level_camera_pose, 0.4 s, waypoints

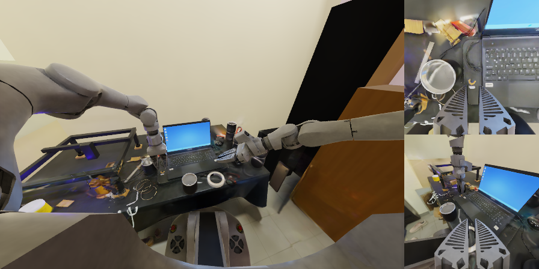R 95 445 487, -74 61 28, 35 0 94, 18. L -258 546 529, 1 100 -4, 97 0 24, 33. Base. Camera 613, 0 51 86, 100 1 0
R524611372426561528535500594018 L435636382501600496597500524033 B500500500

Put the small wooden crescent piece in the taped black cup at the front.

R524611372426561528536500593018 L436637383501600496597500524033
